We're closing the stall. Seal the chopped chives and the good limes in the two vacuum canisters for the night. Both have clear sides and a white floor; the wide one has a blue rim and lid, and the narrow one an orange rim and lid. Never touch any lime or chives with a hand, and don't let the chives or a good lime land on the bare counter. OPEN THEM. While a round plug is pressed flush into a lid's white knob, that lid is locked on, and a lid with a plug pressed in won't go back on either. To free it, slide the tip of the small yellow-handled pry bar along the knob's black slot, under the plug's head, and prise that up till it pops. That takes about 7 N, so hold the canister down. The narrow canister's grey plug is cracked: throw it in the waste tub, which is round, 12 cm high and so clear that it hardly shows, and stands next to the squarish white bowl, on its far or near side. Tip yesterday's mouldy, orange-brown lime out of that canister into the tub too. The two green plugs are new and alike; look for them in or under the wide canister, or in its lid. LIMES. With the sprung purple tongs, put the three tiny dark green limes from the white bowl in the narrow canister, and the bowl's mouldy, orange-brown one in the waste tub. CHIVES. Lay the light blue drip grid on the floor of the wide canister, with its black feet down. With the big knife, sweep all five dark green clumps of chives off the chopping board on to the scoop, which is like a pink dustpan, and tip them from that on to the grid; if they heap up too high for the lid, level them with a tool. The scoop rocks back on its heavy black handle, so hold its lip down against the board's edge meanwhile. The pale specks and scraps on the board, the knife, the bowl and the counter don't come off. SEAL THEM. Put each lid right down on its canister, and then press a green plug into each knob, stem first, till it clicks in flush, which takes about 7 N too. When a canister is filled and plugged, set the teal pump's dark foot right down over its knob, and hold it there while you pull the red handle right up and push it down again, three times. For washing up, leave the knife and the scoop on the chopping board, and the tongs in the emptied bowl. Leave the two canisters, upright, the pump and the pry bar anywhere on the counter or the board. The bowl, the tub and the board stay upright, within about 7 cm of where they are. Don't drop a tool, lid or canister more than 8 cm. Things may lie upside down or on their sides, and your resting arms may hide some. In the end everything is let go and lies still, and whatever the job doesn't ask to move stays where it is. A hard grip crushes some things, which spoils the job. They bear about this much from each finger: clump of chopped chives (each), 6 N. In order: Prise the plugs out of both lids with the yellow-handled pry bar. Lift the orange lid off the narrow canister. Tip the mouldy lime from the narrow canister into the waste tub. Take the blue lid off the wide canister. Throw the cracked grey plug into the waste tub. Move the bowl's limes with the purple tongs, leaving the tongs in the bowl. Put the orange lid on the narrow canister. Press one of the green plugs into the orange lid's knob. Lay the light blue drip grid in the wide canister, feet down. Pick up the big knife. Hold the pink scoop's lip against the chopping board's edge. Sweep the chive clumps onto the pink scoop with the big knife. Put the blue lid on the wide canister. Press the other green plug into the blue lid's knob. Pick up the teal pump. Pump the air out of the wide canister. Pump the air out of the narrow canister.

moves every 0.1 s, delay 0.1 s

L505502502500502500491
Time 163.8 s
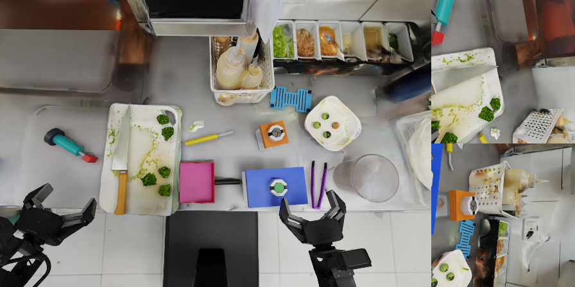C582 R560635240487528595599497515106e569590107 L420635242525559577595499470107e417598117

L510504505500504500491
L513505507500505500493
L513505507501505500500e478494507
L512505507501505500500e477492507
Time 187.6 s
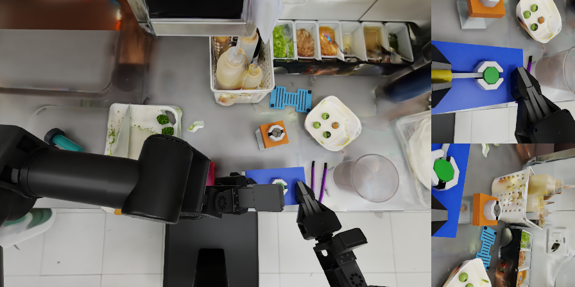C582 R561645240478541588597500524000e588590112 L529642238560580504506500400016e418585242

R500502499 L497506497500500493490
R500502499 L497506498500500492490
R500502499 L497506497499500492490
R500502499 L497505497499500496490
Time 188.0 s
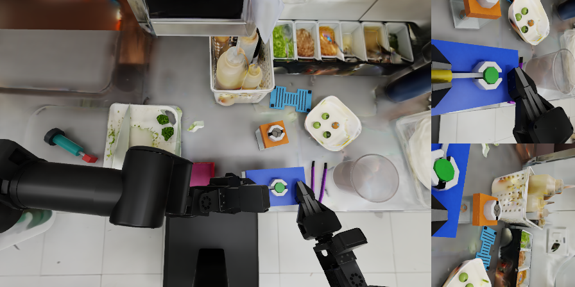C582 R561645240478541588597500524000e588590112 L529643238569573504506501400016e410588237

R500502499 L498505498500500495490
R500502499 L499505498500500493490
R500502499 L497507497499499492490
R500502499 L497505497500499496490
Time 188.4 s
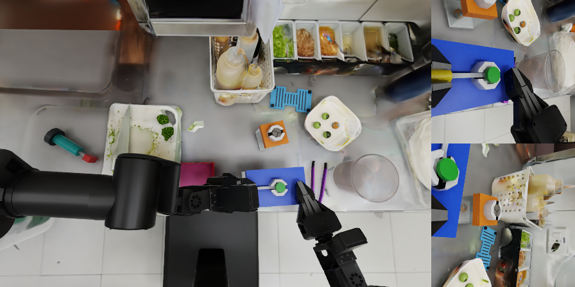C582 R561645240478541588597500524000e588590112 L529644238575565505506501400016e405590233

R500502499 L497506497499499496490
R500502499 L499505498500500493490
R500502499 L497509498499500493490
R500502499 L497508497499500496490
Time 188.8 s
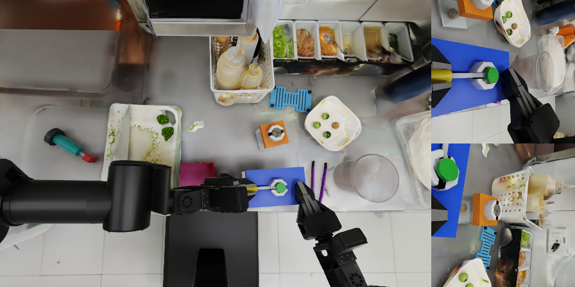C582 R561645240478541588597500524000e588590112 L529645238582558505506501400016e402593229

R500502499 L497508497
R500502499 L497508497
R500502499 L497508497
R500502499 L497508497
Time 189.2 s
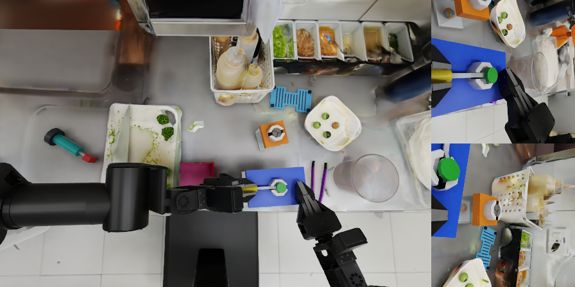C582 R561645240478541588597500524000e588590112 L529645238583555505506501400016e400593227

R500502499 L497508497
R500502499 L497508497
R500502499 L497508497
R500502499 L497508497
R500502499 L497508497
R500502499 L497508497
R500502499 L497508497
R500502499 L497508497
R500502499 L497508497
R500502499 L493506497498500505490
R500502499 L488504497498500508490
R500502499 L486502498499500509490
R500502499 L487501498499500508490
R500497499 L489499504499499509490
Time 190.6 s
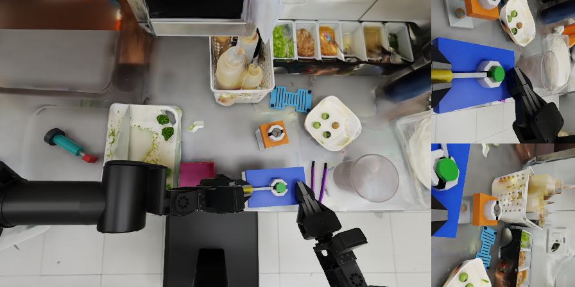C582 R561645240478541588597500524000e588590112 L525645237578562504506500400016e400591229

R500492499 L491497510499499511490
R500488499 L493496513500499511490
R499486501 L499492516501498508490
R499487502 L501494516500498506490
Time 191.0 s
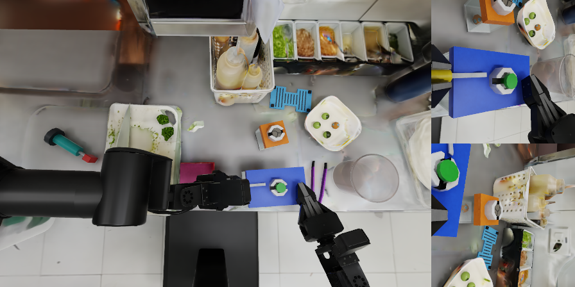C582 R561644239478543587597500524000e588588112 L522645240568574504508498400016e404587234

R499488502 L502495516500499506490
R499488502 L502496517500499506490
R499488502 L503495517500498506490
R499489502 L501496514500498506490
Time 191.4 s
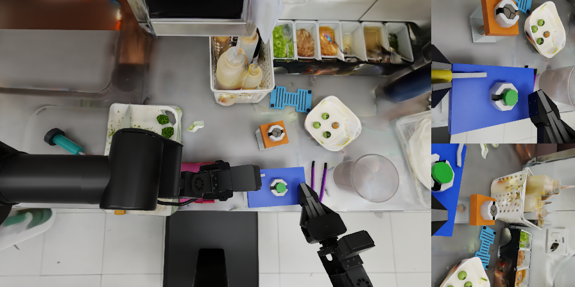C582 R561641239478543587597500524000e588587111 L522644246560580505511498401016e410583239

R499488503501499501514 L502496513500499505490
R499486504501498500506e510496503 L502496515500498506490
R499484505502497500500e512495505 L502496516500498506490
R498485505502496500500 L502495516499499506490
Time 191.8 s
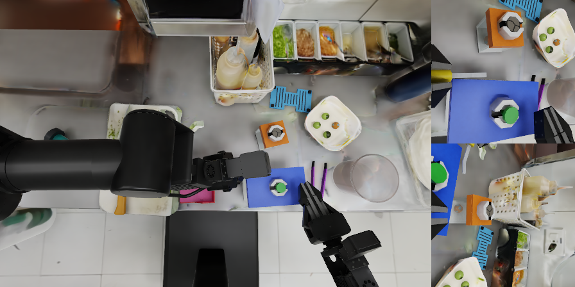C582 R561638240477544587597500526005e590586112 L522643251553585506514498401016e416580243

R498487505501497500500 L501496515499499506490
R498487507501496499508 L502496515500498506490
R498486509502494499508 L502496515500498506490
R498485511502493500506 L502496515499498506490
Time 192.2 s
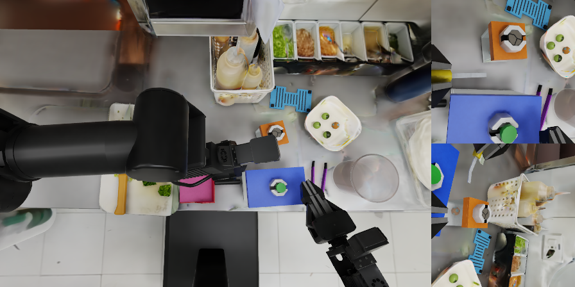C582 R561635241472545585595500531007e594585114 L522642257545589506516498401016e423576246

R498486511502493500500 L502496515499498506490
R499485511503493499500e519499514 L502496515500499506490
R499489508502495499500e516496511 L501498510500499505490
R499491507502495499507 L502498509499499505490e514483506
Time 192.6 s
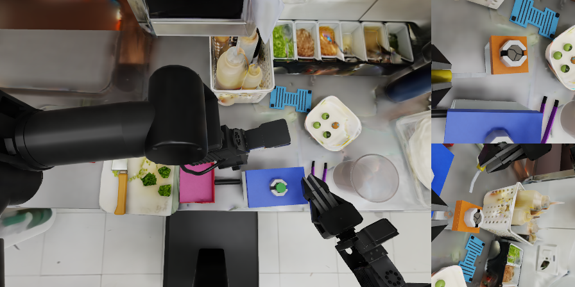C582 R561632244465545582592500540010e600586118 L523641263537593506519499402016e430572249

R498491508501494500507 L502499512499499506490e517479506
R498491510501493499500 L503497517501499506490
R498490511502493499500 L503498515500498506490
R498491509502495500500 L502499511499498505490
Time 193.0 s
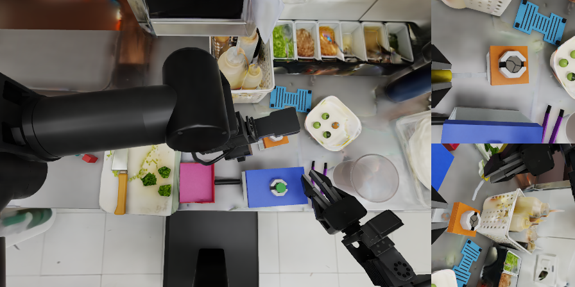C582 R561631247458546578588499547016e605586123 L524640268529595506521499402016e437566251

R499491512502493499507 L504500505e513486502
R498492515501490499507e522499525 L506502502e509488501
R498491517502489499505e524498529 L505503503
R498492511502493499500 L504502502
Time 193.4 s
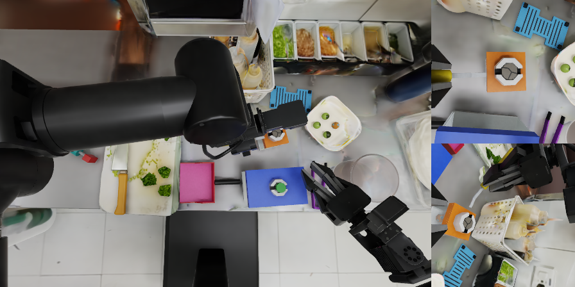C582 R561630251450547573582499557022e612586130 L526640270526596505522499402016e442562251

R498493512502494499507
R497495514501491499507
R497495515501490499505
R497496514501490499507
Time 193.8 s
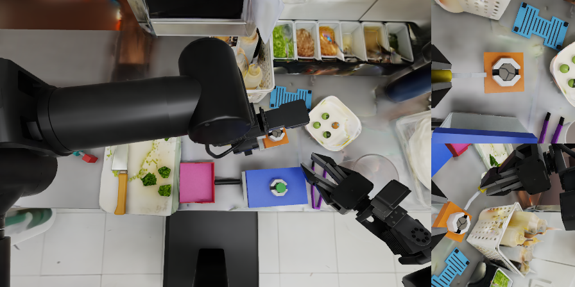C582 R561629255443548567575498566029e618586138 L527641271526596505522499402016e443562251

R497498515501489500506 Le500494500
R497497510502493500500 Le500493500
R497500509502493500507
R495503510501489500507
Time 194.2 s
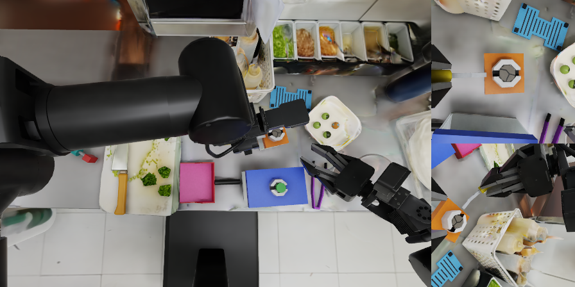C582 R561630260436549559567497574035e623585148 L527641271526596506522500402016e443560251

R498502510501491499505
R497502510501491499509
R496505510501489499508
R497505510501489499505
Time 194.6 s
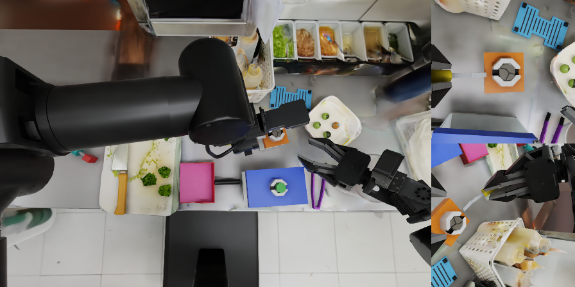C582 R561633263429550549556497583045e627582157 L527641271526596505522499402016e443560251

R497506509500489499509
R497507509500489499508
R497507510501489499506
R497503507501492500500
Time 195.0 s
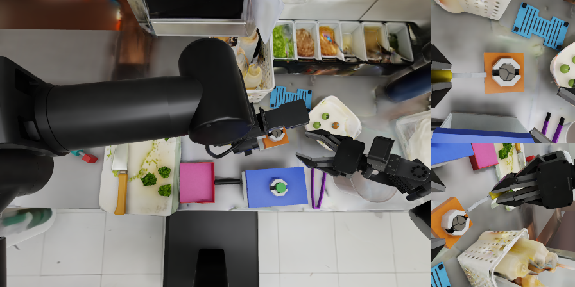C582 R561638266423552537543498590054e630579169 L527641271526596505522499402016e443560251

R497503508502492500510
R496506508502490500509
R495506510501490500506
R495504511501490501500
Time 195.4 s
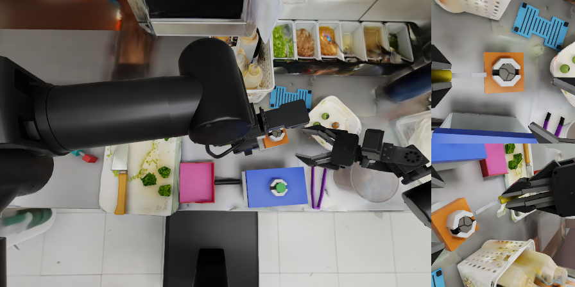C582 R561643268420554526530499595063e628584176 L527641271526596505522499402016e443560251

R495505511502490501508
R495506510502491500508
R495506510502490500505
R496502508502493501500
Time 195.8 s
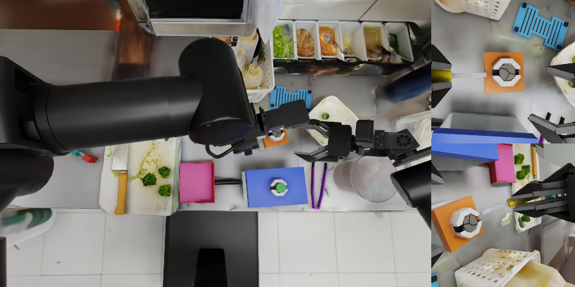C582 R561648271418555514517499599070e623594182 L527641271526596505522499402016e443560251

R496503508501494501508
R496506506501491500508
R495506507501491500505
R496503507502493500500
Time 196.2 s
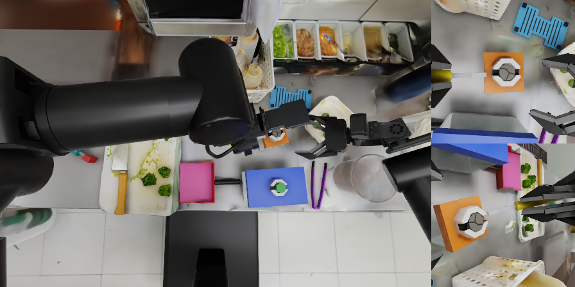C582 R561651273417556505506500600077e619599188 L527641271526596505522499402016e443560251

R496503507502493500507
R496504505501493500507
R496503506501494500505
R496502505502495500500
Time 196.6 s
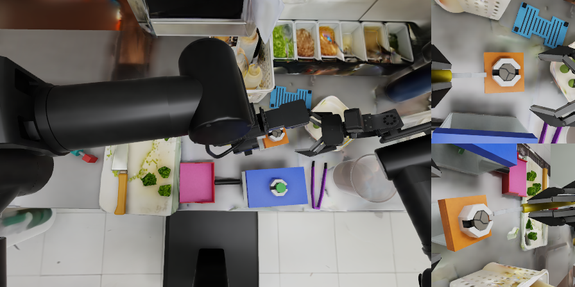C582 R561654274417556498497501600084e615603193 L527641271526596505522499402016e443560251

R496501505502495501500
R497502503501495501500
R497501503501496500500
R496500503501496500508
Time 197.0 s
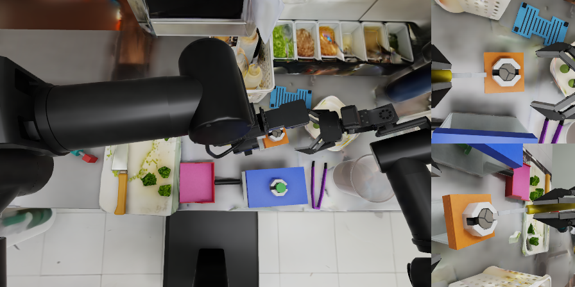C582 R561657276418556493492501600084e612605198 L527641271526596505522499402016e443560251

R496500503502496500508
R496501503502496500505
R497501503501496500500
R497501503501496500500
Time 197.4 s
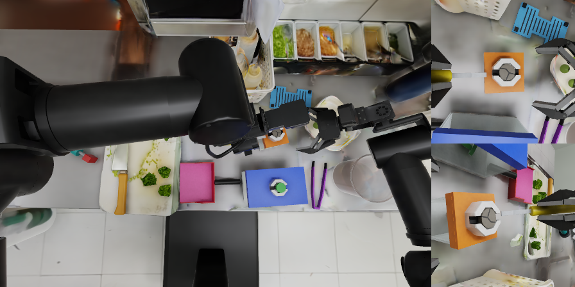C582 R561658276418557489488501599091e610606201 L527641271526596505522499402016e443560251

R497501504501495500500
R497501503501495500500
R496500504502496501500
R497501503502496500500
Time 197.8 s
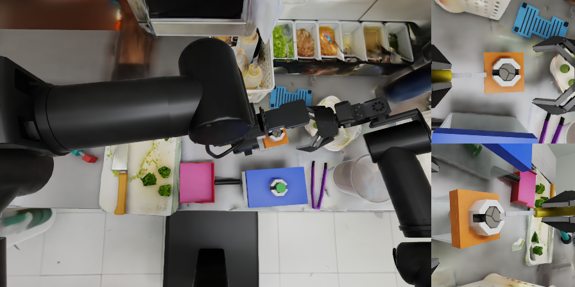C582 R561660277419557485483502598091e607606205 L527641271526596505522499402016e443560251

R497501503501496500500e498494511
R497499503501497501500e500494508
R499498502
R497497501
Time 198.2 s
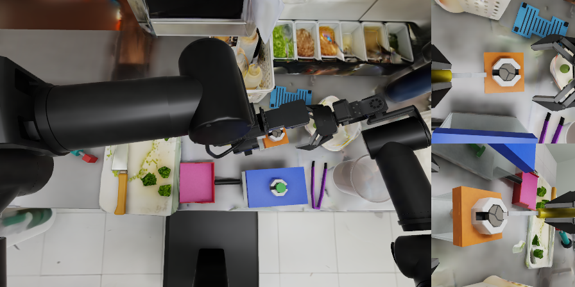C582 R561661278420557482480502598091e606605208 L527641271526596505522499402016e443560251

R497497500
R497497500
R497497500
R498498500
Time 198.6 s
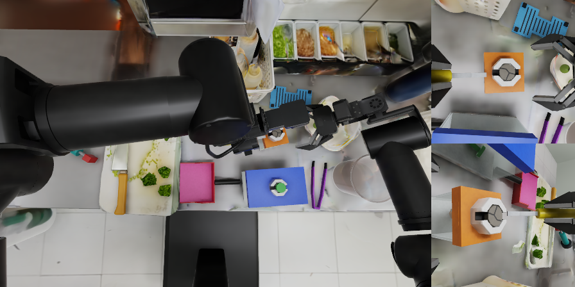C582 R560660278420557482479501598091e606605208 L527641271526596505522499402016e443560251

R499499501
hold
hold
hold
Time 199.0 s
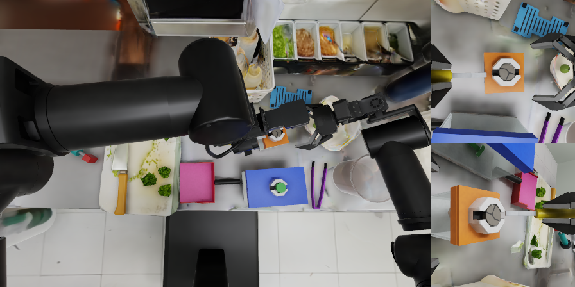C582 R560660278420557482479500598091e605605208 L527641271526596505522499402016e443560251

hold
R493504499
R487508498501500499500
R489507497
R492506496
R492507497
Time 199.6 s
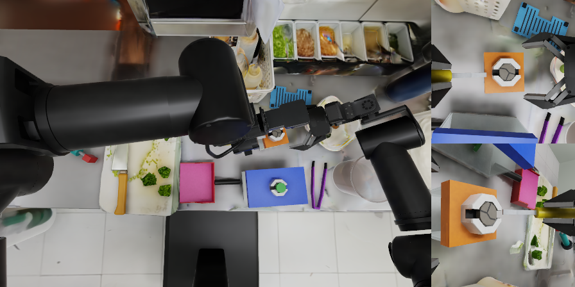C582 R556662278420558483479499598091e605606208 L527641271526596505522499402016e443560251

R491508497
R495506497
R496505498
R495505498
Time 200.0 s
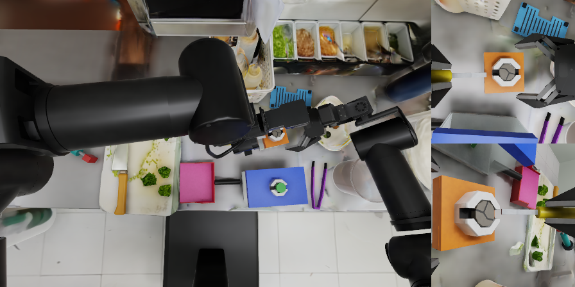C582 R554664277420558483479499598091e604607207 L527641271526596505522499402016e443560251

R494505498e501498501
R494506497e501498501
R496504498
R497502499500500500463
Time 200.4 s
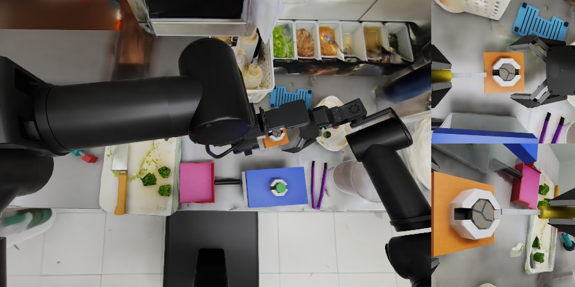C582 R551666277420558483479500598091e604607208 L527641271526596505522499402016e443560251

R499501500500500500463
R500501500500500500473
R500501500500500500486
R500501500500500500486
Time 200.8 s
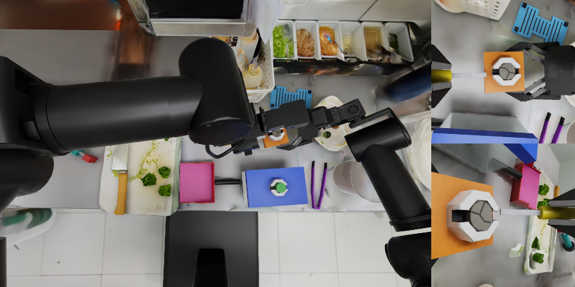C582 R551666276420557483478499598069e604607208 L527641271526596505522499402016e443560251

R500501500499501500486
hold
hold
hold
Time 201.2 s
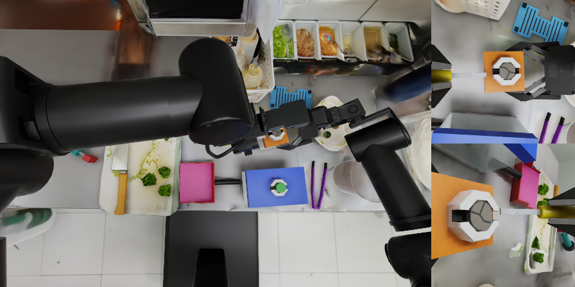C582 R551666276420557483479500598069e604607208 L527641271526596505522499402016e442560251

hold
R500501500500500500514 L499500500501500496490
L498499500502500493490
R500502500 L495500500502499493490
R500503500500500500493 L497501500501499494490
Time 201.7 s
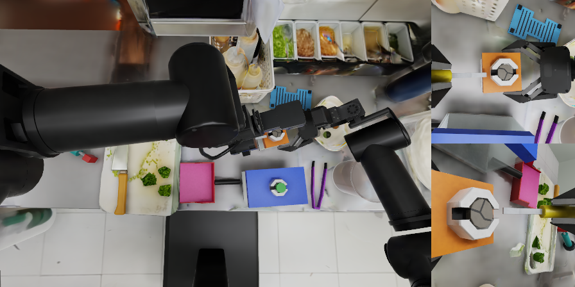C582 R551666277420557483479500598080e604607208 L527640271532594507522500402016e438561251

R500505500500500500491 L498501500501499495490
R500504500500500500493 L498501499501499496490
R500502500500500500480
R500500500501499500481
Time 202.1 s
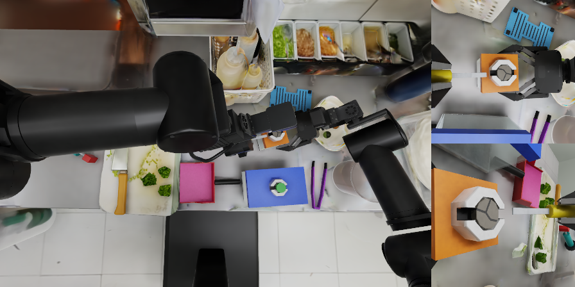C582 R551668276420557483479501598070e603608208 L526640270538592509523500403016e433564250

R500499500501499500488
R500499501500500500491
R500500501500500500491
R500499501500500500491
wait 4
L506499501
L512498502499500499490
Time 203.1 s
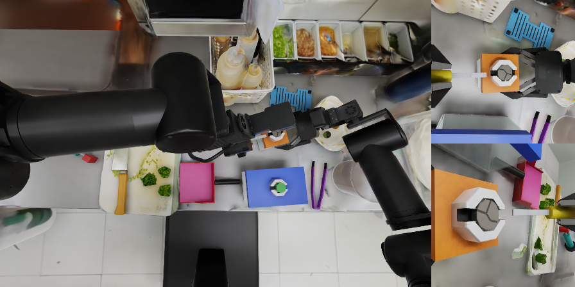C582 R551668276420557482479500598064e603608208 L526640271538592509523500403016e432564250

L510501501
L504504500
L500506501
L499506502
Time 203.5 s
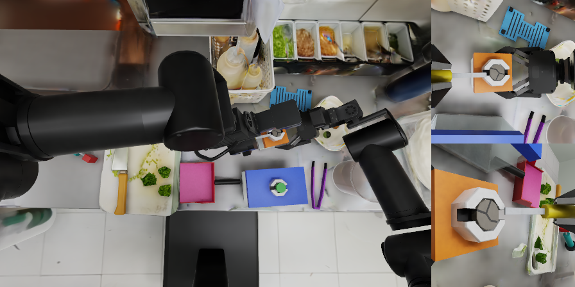C582 R551668277420557483479500598064e603608208 L529641271540591509523499403016e435564251

L498505503
L497506503
L499509500
L500512497
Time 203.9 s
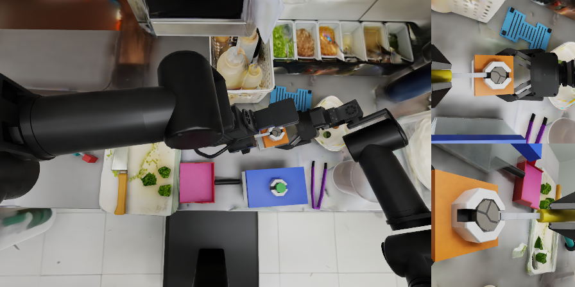C582 R551668277420557483479500598064e603608208 L529642273540591508523499403016e435565251

L500510497
L502505498
L502504499
L504503499
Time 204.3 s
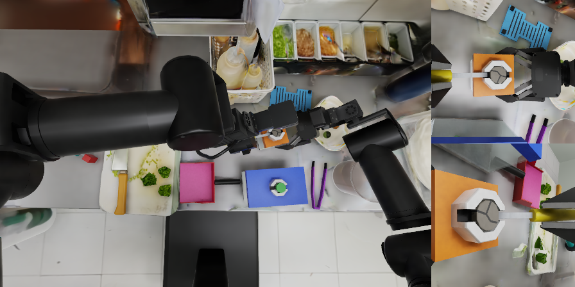C582 R551668276420557483479500598064e603608208 L529644272540591509523499403016e435567250

L505503500
L502505499501500495490
L499507498503500489490
L495508497501500493490
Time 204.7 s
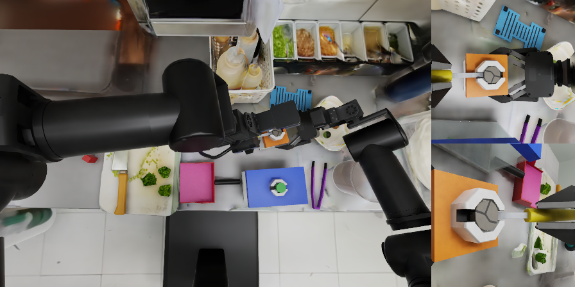C582 R551668277420557483479500598064e603608208 L532645273545589511523500403016e434568250

L496507496500500494490
L497507497501500491490
L496508497501500492490e479518491
L496507497501500493490
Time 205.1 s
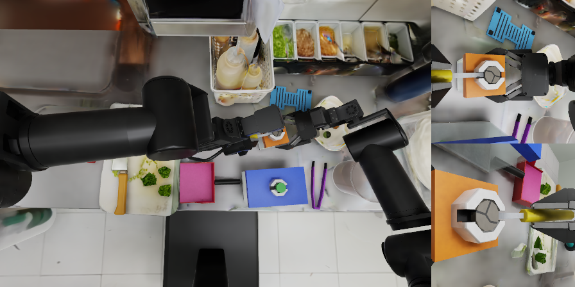C582 R551668277420557483479500598064e603608208 L531646273556582513523500403016e425573247

L498507497501500492490
L497507497501500492490
L498506497500500494490
L498506497500500494490
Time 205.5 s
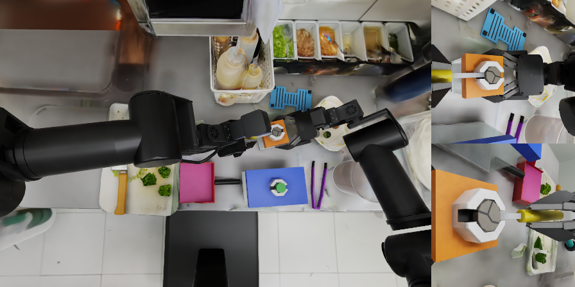C582 R551668277420557483479500598064e603608208 L530648273565575515523500403016e418579244

L498507497501500493490
L498507497501500493490
L498507497501500495490
L499507497501500494490
